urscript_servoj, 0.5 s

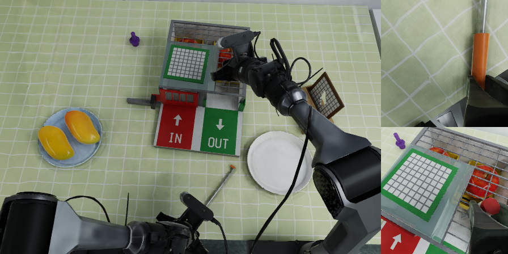R joints 24 105 -79 0 22 4, 469 -87 149, 62 25 -74, 37 -93 -1, 19. L joints -90 97 -44 17 36 -64, 45 15 17, 14 -10 -99, -60 -80 0, 16. Camera -6 0 850, 38 2 -92, 4 -100 0
servoj([0.4165, 1.8397, -1.3805, 0.0001, 0.3919, 0.0785]) # right
rq_move(206) # right
servoj([-1.5667, 1.6951, -0.7682, 0.2892, 0.6272, -1.1221]) # left
rq_move(215) # left

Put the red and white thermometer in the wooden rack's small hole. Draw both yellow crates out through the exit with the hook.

servoj([0.4120, 1.7946, -1.4859, 0.0077, 0.5364, 0.0699]) # right
rq_move(241) # right
rq_move(255) # left
